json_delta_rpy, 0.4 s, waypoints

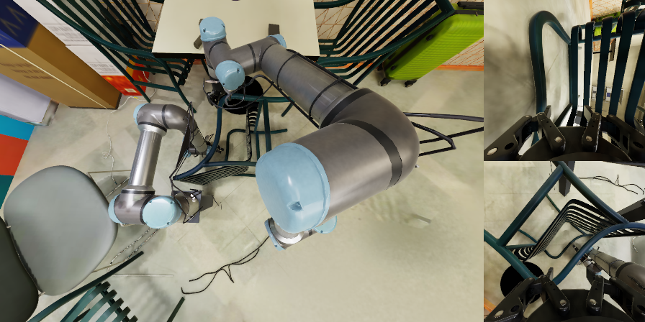R 519 105 651, -5 4 -100, -65 76 6, 75. L 428 184 122, -20 -89 -42, -3 -42 91, 75. Camera 76 -3 1250, 23 1 -97, 2 -100 -1

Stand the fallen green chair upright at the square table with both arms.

{"right": {"position": {"x": -54.7, "y": 27.3, "z": -58.1}, "rotation": {"roll": -3.9, "pitch": 2.2, "yaw": -27.0}, "grip": 0.85}, "left": {"position": {"x": 0.1, "y": 0.0, "z": 0.0}, "grip": 0.85}}
